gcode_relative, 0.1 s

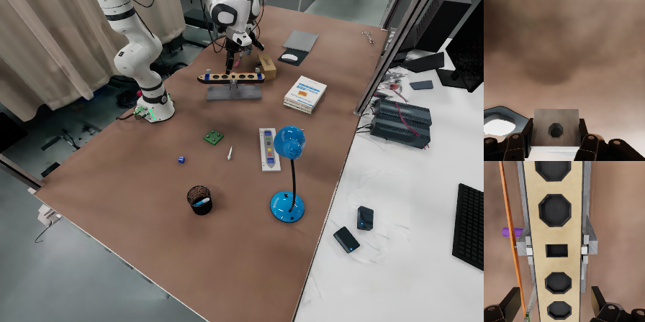R 248 -201 167, -21 -13 -97, 52 -86 0, 78. L 224 288 67, 37 59 -71, -86 51 -2, 49. Camera 856 -1152 849, -28 52 -81, 88 47 -1

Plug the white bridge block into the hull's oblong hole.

T1 G91 G1 X0.0 Y0.0 Z0.0 A0.0 B0.0 C0.0 S78.3
T2 G91 G1 X0.0 Y0.0 Z0.0 A0.2 B0.2 C0.0 S8.4
